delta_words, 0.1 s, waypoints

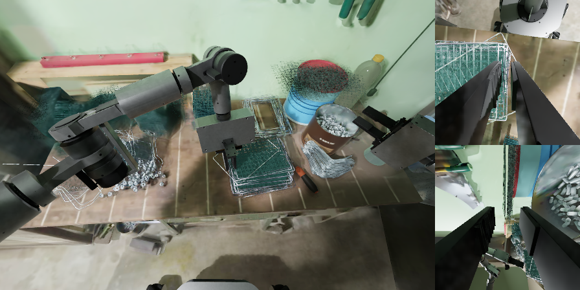R 425 422 358, -61 0 79, 1 100 0, 34. L 36 508 250, 13 94 -32, -97 7 -21, 12. Base. Head 0 58. Camera 632, 0 85 53, 100 0 0

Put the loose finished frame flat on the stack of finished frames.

R tipaway 0 open 1 L right 3 up 10 near 2 tipaway 3 ccw 11 tipright 6 close 1 B500500497 E500499
